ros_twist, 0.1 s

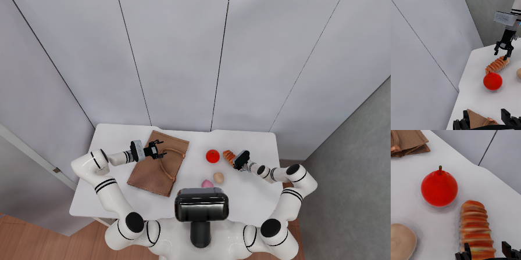R 466 -223 68, 53 23 -82, 68 -69 25, 55. L 441 209 247, 52 -71 -48, -85 -33 -42, 55. Camera -108 29 1351, 52 1 -85, 5 -100 2

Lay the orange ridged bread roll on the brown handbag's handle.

right_twist: {linear: {x: -0.010, y: 0.000, z: -0.024}, angular: {x: 0.00, y: 0.02, z: 0.00}}
right_gripper: {position: 0.055}
left_twist: {linear: {x: 0.000, y: 0.000, z: 0.000}, angular: {x: 0.00, y: 0.00, z: 0.00}}
left_gripper: {position: 0.055}
